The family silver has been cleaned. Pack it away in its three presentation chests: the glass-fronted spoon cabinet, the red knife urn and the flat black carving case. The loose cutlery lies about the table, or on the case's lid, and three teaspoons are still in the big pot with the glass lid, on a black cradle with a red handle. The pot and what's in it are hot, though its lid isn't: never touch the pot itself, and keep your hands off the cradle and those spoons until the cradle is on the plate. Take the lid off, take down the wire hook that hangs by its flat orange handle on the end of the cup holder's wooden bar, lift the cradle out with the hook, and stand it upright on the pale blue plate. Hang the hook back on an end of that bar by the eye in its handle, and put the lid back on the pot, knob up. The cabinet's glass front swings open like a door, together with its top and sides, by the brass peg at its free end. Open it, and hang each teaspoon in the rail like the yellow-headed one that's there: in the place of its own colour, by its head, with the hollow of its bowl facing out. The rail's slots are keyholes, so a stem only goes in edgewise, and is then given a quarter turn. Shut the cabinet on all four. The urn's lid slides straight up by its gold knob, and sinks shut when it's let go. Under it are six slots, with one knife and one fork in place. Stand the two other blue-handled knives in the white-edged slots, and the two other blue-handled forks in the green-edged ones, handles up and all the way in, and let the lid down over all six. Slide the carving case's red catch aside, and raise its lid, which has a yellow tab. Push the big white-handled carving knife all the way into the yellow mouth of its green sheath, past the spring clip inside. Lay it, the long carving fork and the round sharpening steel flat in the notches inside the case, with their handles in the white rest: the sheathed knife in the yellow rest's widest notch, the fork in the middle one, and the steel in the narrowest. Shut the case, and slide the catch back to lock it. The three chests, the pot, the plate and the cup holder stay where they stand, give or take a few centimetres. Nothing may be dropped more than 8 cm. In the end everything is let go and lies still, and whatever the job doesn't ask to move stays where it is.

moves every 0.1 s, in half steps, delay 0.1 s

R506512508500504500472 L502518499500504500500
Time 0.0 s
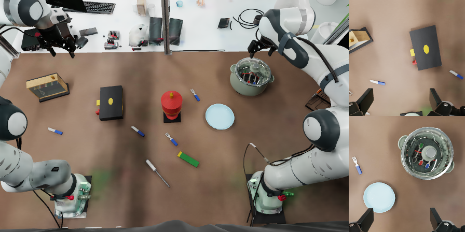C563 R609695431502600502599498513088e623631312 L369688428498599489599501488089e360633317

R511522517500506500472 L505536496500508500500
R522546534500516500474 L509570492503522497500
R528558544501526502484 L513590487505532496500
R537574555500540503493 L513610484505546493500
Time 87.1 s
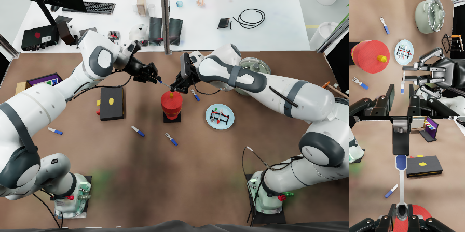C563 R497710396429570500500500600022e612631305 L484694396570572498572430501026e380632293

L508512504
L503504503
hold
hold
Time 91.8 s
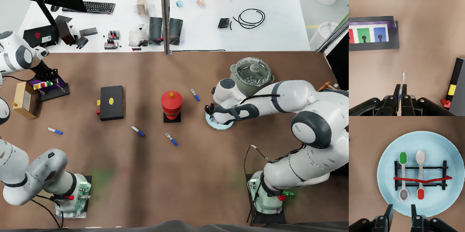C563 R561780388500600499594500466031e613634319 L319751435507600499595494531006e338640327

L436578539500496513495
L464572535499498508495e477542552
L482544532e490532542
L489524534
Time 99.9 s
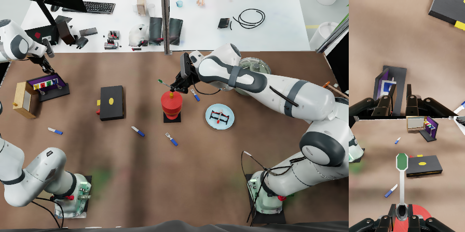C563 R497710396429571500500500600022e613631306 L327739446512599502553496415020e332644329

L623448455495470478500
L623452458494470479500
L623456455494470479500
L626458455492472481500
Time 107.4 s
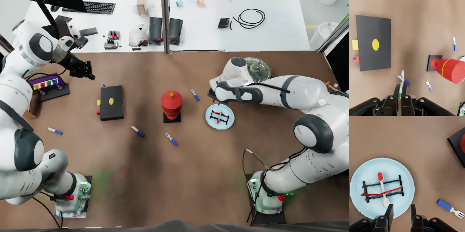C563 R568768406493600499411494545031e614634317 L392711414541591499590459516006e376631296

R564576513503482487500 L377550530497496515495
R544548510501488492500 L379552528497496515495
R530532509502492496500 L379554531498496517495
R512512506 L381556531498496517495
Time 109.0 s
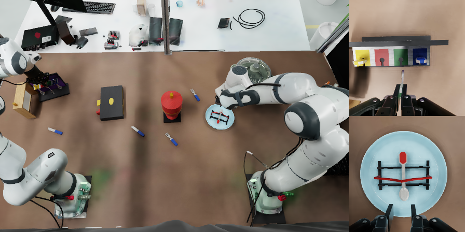C563 R579780408500600500407500535031e613637324 L301764440501600499595500533006e328647333

L487522531
L495506519
L499504506
L500504497
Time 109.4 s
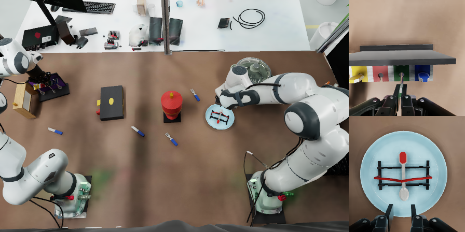C563 R579780408500600500407500535031e613637324 L300766444501600499595500533006e325652337

L499504498
L502504499
L502504499
hold
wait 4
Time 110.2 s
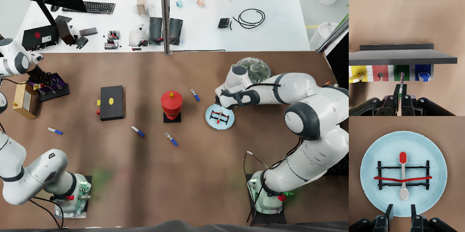C563 R579780408500600500407500535031e613637325 L299767444500600499595500532006e325652337

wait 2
R499514498 L498500507501498502495
R496526495 L494498512504498502495
R495550494 L496500514
R494560492499498498500 L496500511
R496552495 L498500507
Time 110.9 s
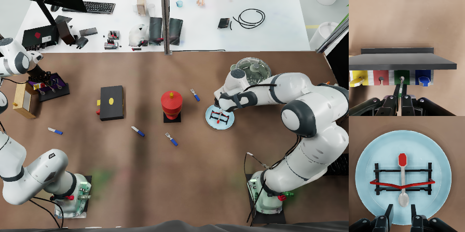C563 R578789406500600499406500535031e611639329 L299767446499600501594500533006e325652338

R497536500
R500522503
R500522503
R498514501
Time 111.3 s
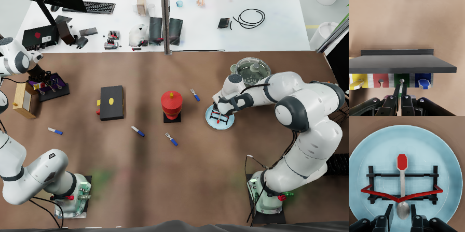C563 R578795406500600499406501535031e610642333 L299767447500600500594500533006e325653339

R500504503
hold
hold
hold
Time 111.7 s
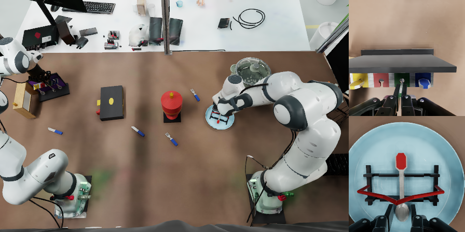C563 R578795406500600499406501535031e609643334 L298766446499600500594500533006e325653338

hold
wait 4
R500500500500500500469 L497500505
R500500500500500500469 L496500511
R500500500500500500472 L494500515
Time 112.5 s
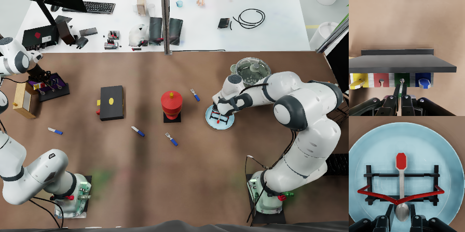C563 R578795406500600499406501535022e609643334 L298766447500600500594500533006e325653339

R500500500500500500478 L493502516
R500490500501500502478 L495502509498514501495
R500482500501500502478 L497502505498526501495
R504476512 L500502503500546500495
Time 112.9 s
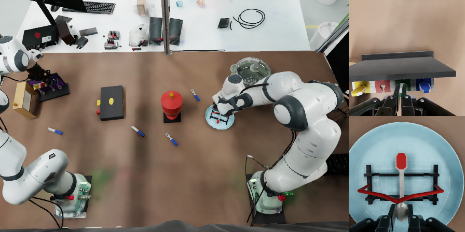C563 R578794406500600500406500535022e610642334 L297766449499600500597501524006e324655340

R509478524 L500502503499564498495
R517486550 L498502501499570498495
R522494562 L498500504500574500495
R525494572 L500500503500574500495
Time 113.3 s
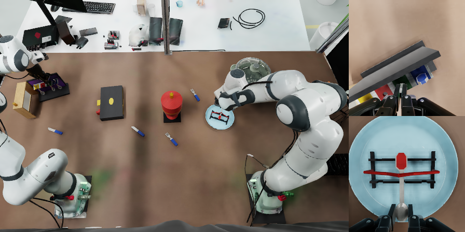C563 R582790415500600500406500535022e612642335 L298766449499600500596501471006e321656339

R525488572 L498502501500574500495
R508448555499506506490 L498504501500574500495
R492418538498514510490 L498502501500574500495
R455398508496528521490 L498502501499570498495
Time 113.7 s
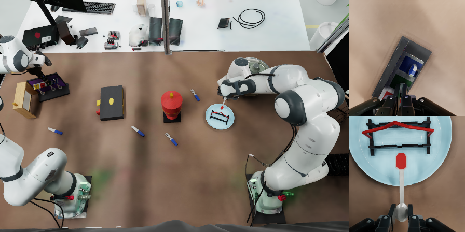C563 R584781428497600500408497540022e613643336 L298767448498600500565501424006e318657338

R431400491496540527490 L500502503499566498495
R413412475494542531490 L500506503502544499495
R407416467491544530490 L500506503502524499495
R400420462488542530490 L498504501502512499495
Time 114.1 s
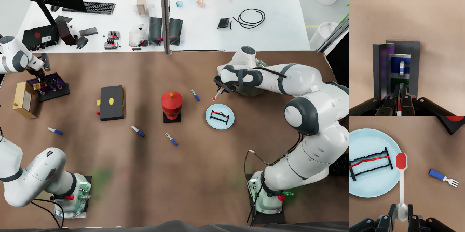C563 R567760425476597500428482567022e615637326 L297767448499600501534501406006e316658337

R401424460487540528490
R395428456484540528490 Le507500505
R397428455484538528490 Le507498505
R397428455483534527490
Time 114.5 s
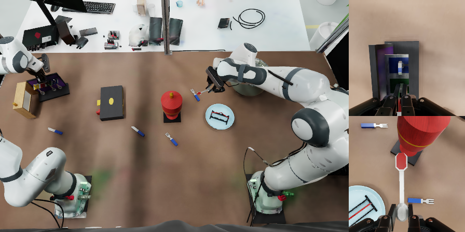C563 R545744416456590500456479587022e615633316 L297767448499600501533501406006e316658337

R395428453483534527490
R394428455480532526490
R394428455480530524490
R394426457481526521490
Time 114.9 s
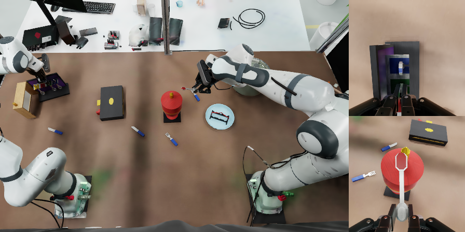C563 R523729406440580499482487598022e614631309 L298767448499600501533501406006e317658338

R392424459481524521490
R404430464485520517490
R419438470490514513490
R444456478493510508490
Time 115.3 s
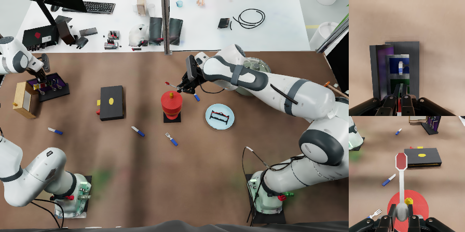C563 R502714398431572500497497600022e613631306 L298767448499600501533501406006e317658338

R463468489494506505490
R486488498
R496496501
hold
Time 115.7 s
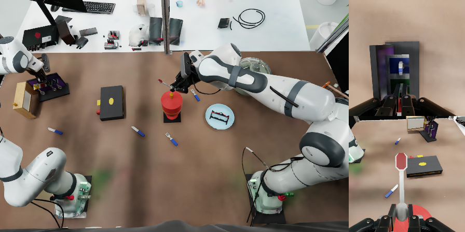C563 R497710396429571500500500600022e613631305 L297767448499600501533501406006e317658338

hold
hold
hold
L500500500500500500514
L500500500498500501514
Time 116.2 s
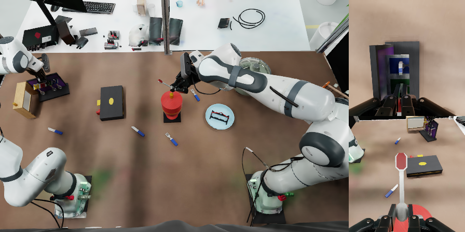C563 R497710396429571500500500600022e613631305 L297767448499600501533501406006e317658338

L500500500498500501513
L504502499
L503484500
L500466500
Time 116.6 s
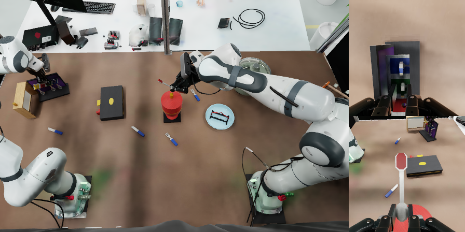C563 R497710396429571500500500600022e613631305 L297767449499600501533501406020e318657337

L505434496
L509416495500498497500
L539412484500488490500
L566420477497480484500
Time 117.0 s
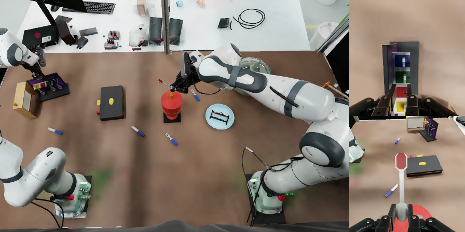C563 R497710396429571500500500600022e613631305 L300750448501600501537501407020e322651334

L600434468498474481500
L613438465498470481500
L621446459496470480500
L619450460495472481500
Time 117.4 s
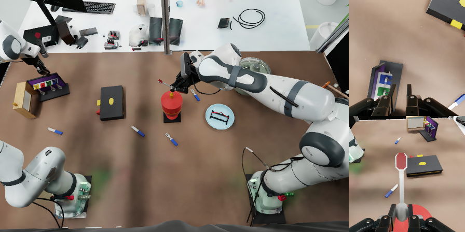C563 R497710396429571500500500600022e613631305 L323737442515599501556493417020e331642326

L622456460494472479500
L625458461492474481500
L627458459492474481500
L624460459492474483500e589472461
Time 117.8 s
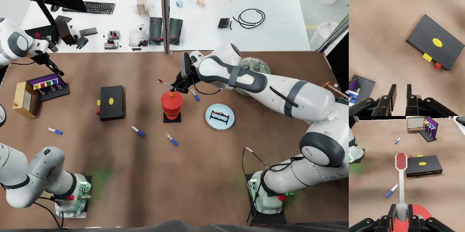C563 R497710396429571500500500600022e613631305 L349727435529596500569479431020e345635318

L624464459492474483500
L627464459491476482500
L627466459491476482500
L625468461489476483500
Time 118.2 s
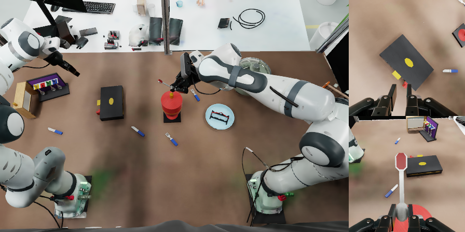C563 R497710396429571500500500600022e613631305 L376719427541591501578466447020e363631310

L628468461487478484500
L628468461487480484500
L624468462489480483500
L625468461487480484500
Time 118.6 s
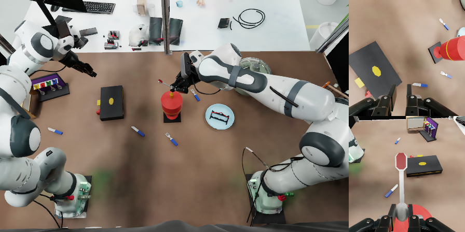C563 R497710396429571500500500600022e613631305 L403712419551586500580452463020e376632301

L627468459487480484500
L625466461489482486500
L624468459487484487500e522506457
L627468459487484487500e513504462
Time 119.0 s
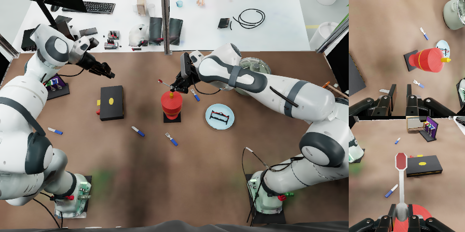C563 R497710396429571500500500600022e613631305 L430704411559580500579442479020e385633292

L625466464487484487500
L622466463488484489500
L625464464490488490500
L628464464490488490500
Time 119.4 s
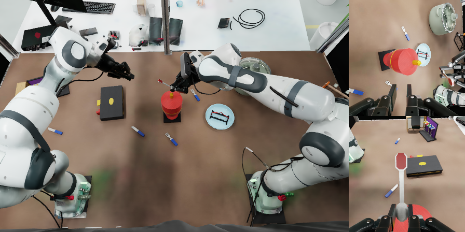C563 R497710396429571500500500600022e613631305 L457696403566575500575434492020e388635286

L610468470491490492500
L594472473493492495500e499500498
L565480481495496497500e494498502
L547486488496498495500
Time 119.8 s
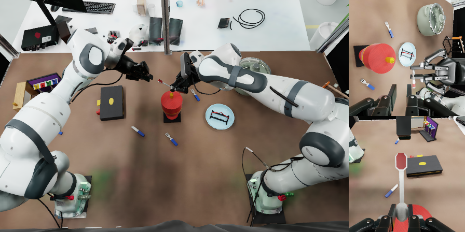C563 R497710396429571500500500600022e613631305 L477690396570572500572430500020e390636283

L516498497
L507500499
hold
hold
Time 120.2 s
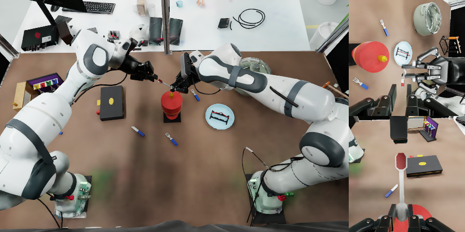C563 R497710396429571500500500600022e613631305 L479689396571571500571429501020e389635285

L514514502497502500500
L525528503496504498500
L532532505
L528530503
L517516499
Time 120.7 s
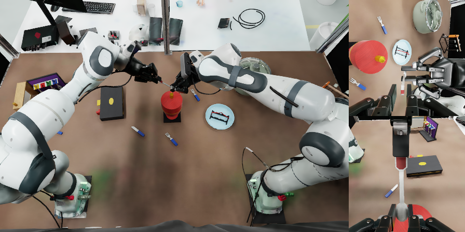C563 R497710396429571500500500600022e613631305 L484695397571570498570429501020e389635288

L507506499
hold
hold
hold
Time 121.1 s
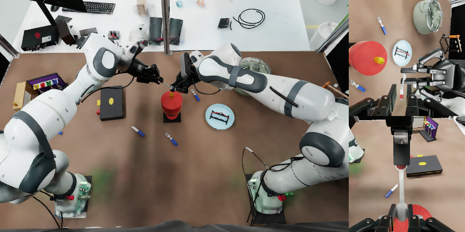C563 R497710396429571500500500600022e613631305 L485695397571570498570429501020e389635289

hold
L502500499500500500481
L500500500500500500481
L500500500500500500484
L500500500500500500494
